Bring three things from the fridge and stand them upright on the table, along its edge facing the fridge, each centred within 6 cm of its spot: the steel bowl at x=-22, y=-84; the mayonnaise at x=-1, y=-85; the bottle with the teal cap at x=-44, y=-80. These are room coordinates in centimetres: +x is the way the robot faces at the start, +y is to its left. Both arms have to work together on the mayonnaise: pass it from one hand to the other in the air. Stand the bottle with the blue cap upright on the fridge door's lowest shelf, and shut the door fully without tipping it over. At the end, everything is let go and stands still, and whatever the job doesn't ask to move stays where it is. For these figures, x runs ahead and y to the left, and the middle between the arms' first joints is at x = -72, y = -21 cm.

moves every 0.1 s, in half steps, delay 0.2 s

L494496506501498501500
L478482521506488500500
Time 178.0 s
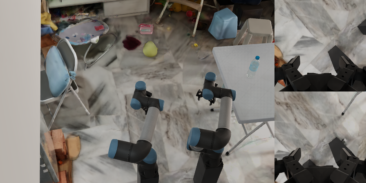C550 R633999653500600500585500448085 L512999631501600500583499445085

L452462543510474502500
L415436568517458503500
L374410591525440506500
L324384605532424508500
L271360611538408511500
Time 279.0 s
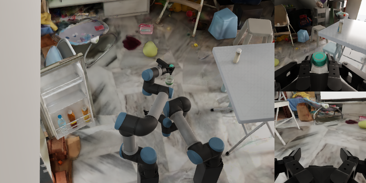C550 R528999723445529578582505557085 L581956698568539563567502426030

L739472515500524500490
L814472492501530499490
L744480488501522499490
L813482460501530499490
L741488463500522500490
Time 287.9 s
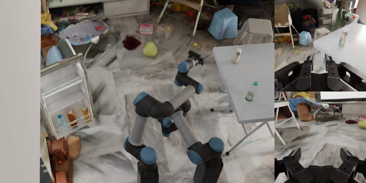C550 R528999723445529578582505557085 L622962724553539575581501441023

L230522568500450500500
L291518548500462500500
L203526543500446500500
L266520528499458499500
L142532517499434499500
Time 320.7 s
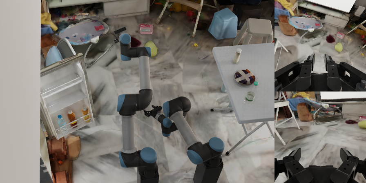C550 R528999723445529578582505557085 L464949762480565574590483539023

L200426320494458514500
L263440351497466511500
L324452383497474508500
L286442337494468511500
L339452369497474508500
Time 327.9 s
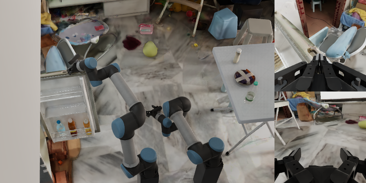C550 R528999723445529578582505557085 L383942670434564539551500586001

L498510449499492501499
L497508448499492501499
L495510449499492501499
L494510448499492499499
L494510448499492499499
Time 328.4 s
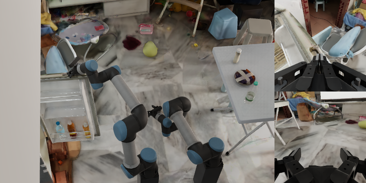C550 R528999723445529578582505557085 L383942663433564537548500588001

L494510448499492499499
L494510448499492499499
L495510449499492499499
L493510449499492499499
L493510449499492499499
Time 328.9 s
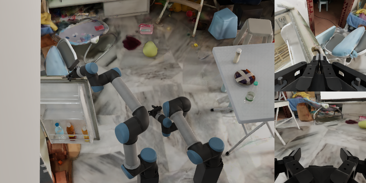C550 R528999723445529578582505557085 L382942655431564535545500589001

L490510449499492499499
L490510449497492500499
L488508450497492500499
L487508449497492500499
L487508449499492499499
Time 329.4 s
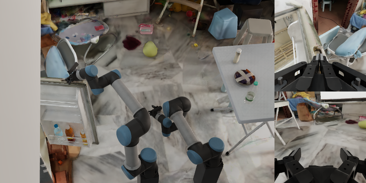C550 R528999723445529578582505557085 L381942647430564532541500591001

L488510450499492499499
L487510449499492499499
L485510450499492499499
L484510452499492499499
L481510452499492499499
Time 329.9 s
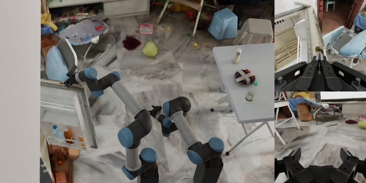C550 R528999723445529578582505557085 L380942640429564529538500593001

L481510452499492499499
L481510452499492499499
L481510452499492499499
L483508453500492500499
L481510454500492500499
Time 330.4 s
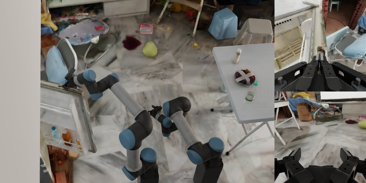C550 R528999723445529578582505557085 L378943633428564527535500594001

L478510454499494499499
L477510456499494499499
L474508456499494499499
L474510456499492499499
L474510456499492499499
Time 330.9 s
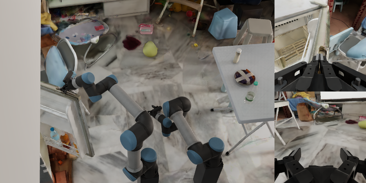C550 R528999723445529578582505557085 L375943626427564524531500595001

L474510456499492499499
L474510458499492499499
L471510458499494499499
L470510460499494499499
L468510461499494499499
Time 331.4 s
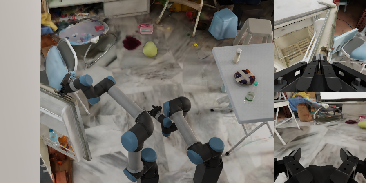C550 R528999723445529578582505557085 L371943620426564521527499596001

L467510463497494500499
L464510462497492500499
L464510462500492500499
L464510462500492500499
L464510462500492500499
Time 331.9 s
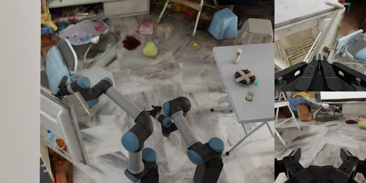C550 R528999723445529578582505557085 L367943613425564518524500597001

L464510465499494499499
L462510467499494499499
L460510467499494499499
L460510467499494499499
L458510468499492499499
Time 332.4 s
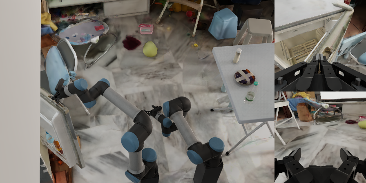C550 R528999723445529578582505557085 L362943607425564516520500598001

L458510468499492499499
L458510468499492499499
L458510468499494499499
L458510468499494499499
L457510469499494499499
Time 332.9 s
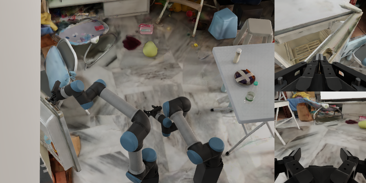C550 R528999723445529578582505557085 L357943602424564513516500599001

L455510471499494499499
L454510472499492499499
L454510472499492499499
L454510472499492499499
L454510472500492500499
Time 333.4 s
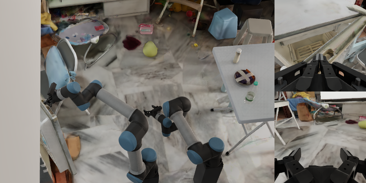C550 R528999723445529578582505557085 L351943598424564510513500599001

L455510474500492500499
L454510475500494500499
L452510476499494499499
L451508478499494499499
L451508478499492499499
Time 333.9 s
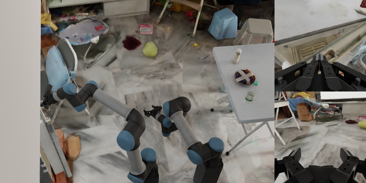C550 R528999723445529578582505557085 L345944593423564507509500600001

L450508479499492499499
L450510479499492499499
L448510478499492499499
L450510476499492499499
L452510479499494499499
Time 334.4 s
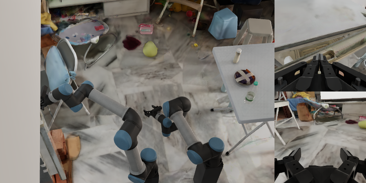C550 R528999723445529578582505557085 L338943590423564504506500600001

L455510482499494499499
L458510485
L463510488500494500499
L468510489
L472510491
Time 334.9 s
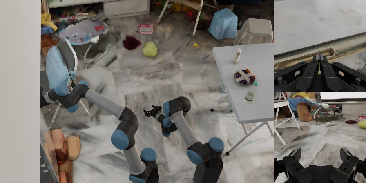C550 R528999723445529578582505557085 L332943587423564502503500600001

L473510492
L476510495499496499499
L479510495
L480510497
L483512497
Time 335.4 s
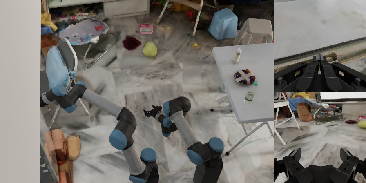C550 R528999723445529578582505557085 L329943586423564501501500600001

L486512497
L489506497
L490502498
L494492500499498499514
L497484500
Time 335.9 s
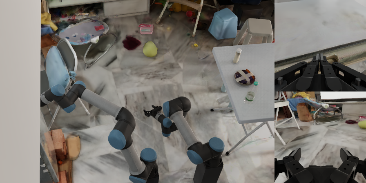C550 R528999723445529578582505557085 L328943586423564501501500600001

L504478499499498499517
L511476500500500497517
L518476502500500497522
L523474503500500500520
L527470502500500500534
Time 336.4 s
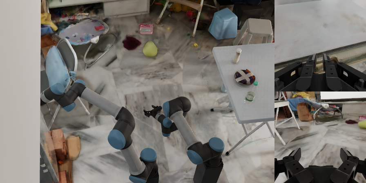C550 R528999723445529578582505557085 L329940586423564500500500600018

L530468502500500500534
L531468501500500500537
L531468501500500500533
L532466502500500500536
L532466502500500500533
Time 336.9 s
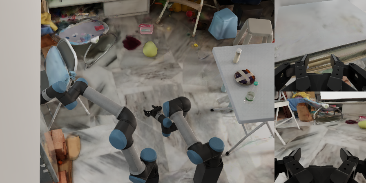C550 R528999723445529578582505557085 L333935586424564500500500600052

L525474501500500500519
L517482500500500500516
L510488502
L506494500
L503496500
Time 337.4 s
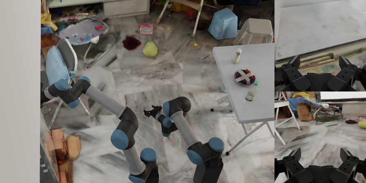C550 R528999723445529578582505557085 L337932586424565500501500600085

hold
hold
hold
hold
hold
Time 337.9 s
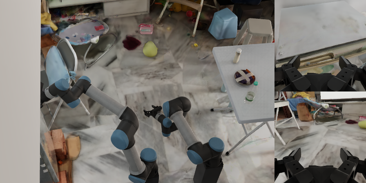C550 R528999723445529578582505557085 L337931586424565500501500600085

hold
hold
hold
hold
hold
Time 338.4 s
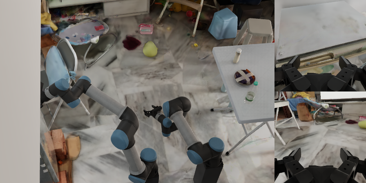C550 R528999723445529578582505557085 L337931586424564500500500600085

hold
hold
hold
hold
hold
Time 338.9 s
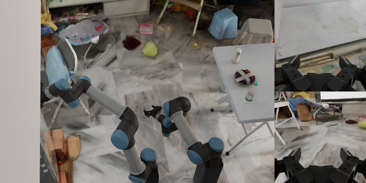C550 R528999723445529578582505557085 L337931586424564500500500600085

done
